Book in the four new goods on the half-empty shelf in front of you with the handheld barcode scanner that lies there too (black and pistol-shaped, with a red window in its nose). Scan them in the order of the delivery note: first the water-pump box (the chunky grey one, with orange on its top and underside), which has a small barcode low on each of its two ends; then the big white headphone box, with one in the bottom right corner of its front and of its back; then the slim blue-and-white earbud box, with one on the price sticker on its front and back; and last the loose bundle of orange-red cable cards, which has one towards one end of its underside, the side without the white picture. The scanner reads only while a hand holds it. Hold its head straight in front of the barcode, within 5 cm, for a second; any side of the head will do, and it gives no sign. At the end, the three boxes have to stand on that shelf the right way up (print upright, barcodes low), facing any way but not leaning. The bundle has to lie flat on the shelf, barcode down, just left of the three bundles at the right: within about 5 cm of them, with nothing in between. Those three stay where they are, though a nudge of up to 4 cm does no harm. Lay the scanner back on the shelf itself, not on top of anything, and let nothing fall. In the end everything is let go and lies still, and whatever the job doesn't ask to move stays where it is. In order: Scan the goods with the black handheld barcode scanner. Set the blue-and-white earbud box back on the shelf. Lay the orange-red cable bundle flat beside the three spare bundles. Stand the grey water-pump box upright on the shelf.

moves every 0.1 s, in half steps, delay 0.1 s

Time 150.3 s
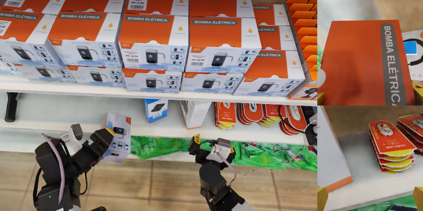C561 R540672312513517598596523483094 L463654306550534580538409515070

R389428453531490628500 L562444436509528451490
R392430449521488631500 L543456457510522467490
R394436447511484630500 L528466472509518479490
R394440441500482628500 L519476483507514487490
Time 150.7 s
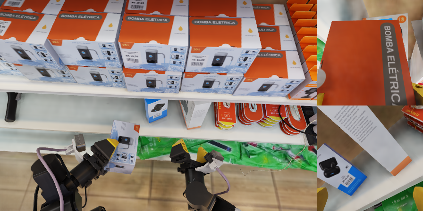C561 R520662303493508599566575499094 L468649298559523577523403511070

R394442437494478627500 L515478489507512491490
R397444435486478621500 L515478491507512491490
R402448436481476611500 L515478491508512493490
R414452444480480596500 L513480491508510493490
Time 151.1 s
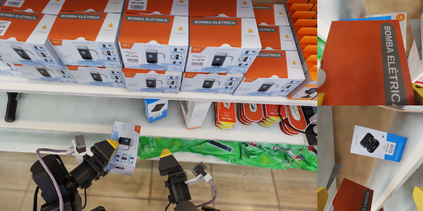C561 R503654291473503596514599500094 L469649298560522577522403510070

R423456451479482580500 L512480493508510493490
R434464472485488553500 L510484493506508496490
R437466490490492535500 L506488498504504498490
R458476499495496520500 L502492500
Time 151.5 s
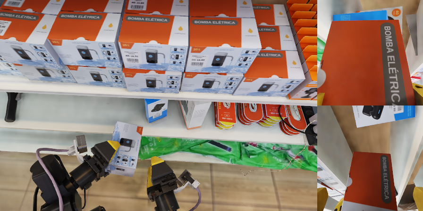C561 R492650286465502594486599493094 L470647297564519575519402508070

R474478496497496514500 L500494500
R486480495499498510500
R488480495499498508500
R488482495499498508500
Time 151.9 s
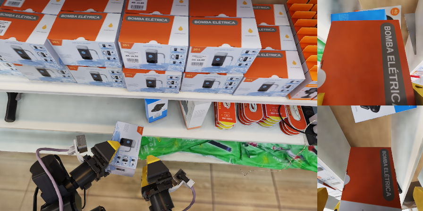C561 R490649286464502593483598492094 L470647297564518575519402507070

R488484495500498506500
R492488497
R496494498
R498496498
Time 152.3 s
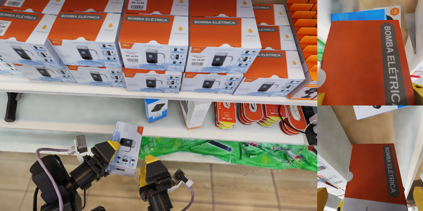C561 R489648286464501593481598491094 L470647297564518575519402507070

R498496498
hold
hold
hold
hold
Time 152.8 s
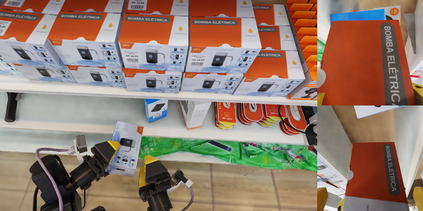C561 R489647286463501593480598491094 L470647297564518575520402507070

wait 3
R494502502500498496500
R490506503500496494500
R482504505500496494500
R481506509500498494500
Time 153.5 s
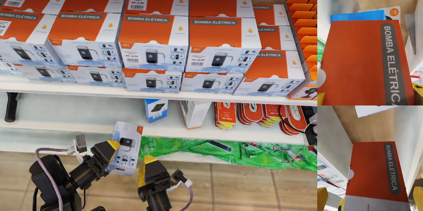C561 R488647286463501593481598491094 L470647297563518575520402507070

R477504512
R477502514
R477500516
R477500516
